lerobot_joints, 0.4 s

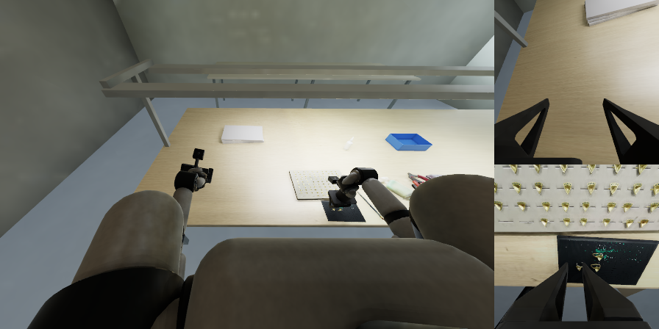R joints 1 41 1 -100 40 82 2, 418 -357 35, 7 0 -100, 3 -100 0, 23. L joints 16 22 6 -129 3 59 -3, 534 292 144, 74 13 -66, -3 -98 -22, 89. Torso joints 693. Base. Camera 64 63 680, 70 0 -72, 0 -100 1
{"right_j1.pos": 1.4, "right_j2.pos": 40.5, "right_j3.pos": 0.7, "right_j4.pos": -100.2, "right_j5.pos": 40.2, "right_j6.pos": 82.1, "right_j7.pos": 2.0, "right_grip.pos": 26, "left_j1.pos": 16.4, "left_j2.pos": 22.1, "left_j3.pos": 5.9, "left_j4.pos": -128.5, "left_j5.pos": 3.0, "left_j6.pos": 58.6, "left_j7.pos": -3.2, "left_grip.pos": 99, "t1.pos": 692.7, "forward.pos": 0.0, "left.pos": 0.0, "turn_left.pos": 0.0}

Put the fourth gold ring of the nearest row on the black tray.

{"right_j1.pos": -9.4, "right_j2.pos": 33.6, "right_j3.pos": -6.1, "right_j4.pos": -87.9, "right_j5.pos": 38.7, "right_j6.pos": 81.8, "right_j7.pos": 4.1, "right_grip.pos": 26, "left_j1.pos": 16.4, "left_j2.pos": 22.1, "left_j3.pos": 5.9, "left_j4.pos": -128.5, "left_j5.pos": 3.0, "left_j6.pos": 58.6, "left_j7.pos": -3.2, "left_grip.pos": 99, "t1.pos": 692.7, "forward.pos": 0.0, "left.pos": 0.0, "turn_left.pos": 0.0}
